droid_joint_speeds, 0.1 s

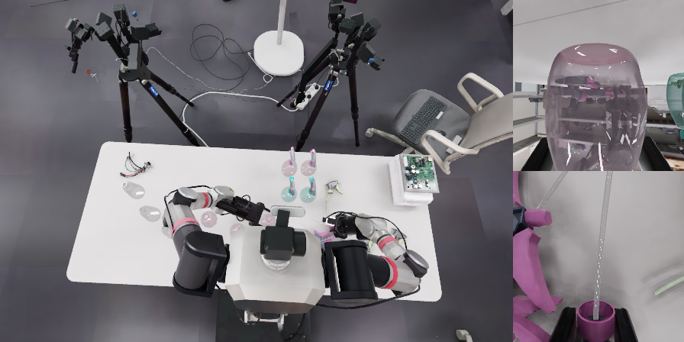R joints -5 -60 29 -87 95 -44 4, 184 -326 29, 4 39 -92, 99 -17 -3, 29. L joints -59 40 -97 -69 -8 -42 -125, 194 9 93, -26 -86 -44, 96 -30 0, 70. Camera -6 52 1386, 32 2 -95, 5 -100 0

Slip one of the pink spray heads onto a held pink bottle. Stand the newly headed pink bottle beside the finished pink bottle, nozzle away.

[0.10, -0.17, -0.06, -0.29, 0.03, 0.00, 0.21, 1.00, -0.10, 0.19, -0.03, -0.36, 0.00, 0.17, -0.09, 0.67]
